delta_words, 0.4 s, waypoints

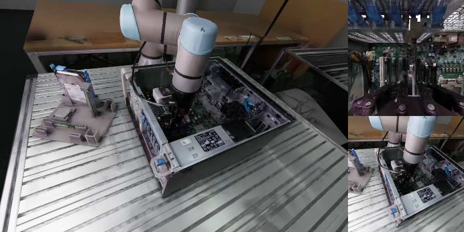R 66 405 338, -1 100 0, -45 0 89, 17. Camera 470, 11 73 68, 99 -15 0

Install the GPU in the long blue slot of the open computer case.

R down 4 tipaway 0 close 13
